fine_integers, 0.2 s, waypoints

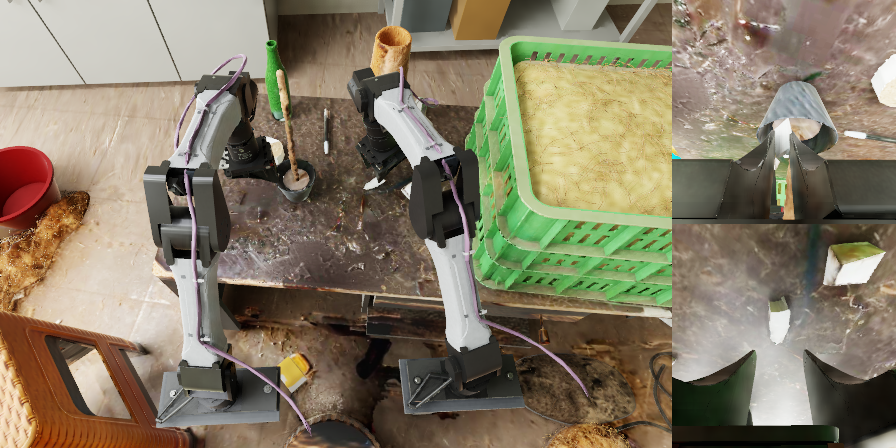R 458 -104 63, 12 -25 -96, -88 -48 1, 44. L 425 132 100, -5 -8 -100, 99 14 -6, 12. Camera -106 19 850, 48 -2 -88, -5 -100 0
45849,-10418,6316,25554,-15074,3488,4398,42458,13165,9980,20448,23636,-1409,1200

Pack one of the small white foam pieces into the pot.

45844,-10420,6334,25558,-15085,3464,4406,42744,12354,10379,20196,23554,-1632,0
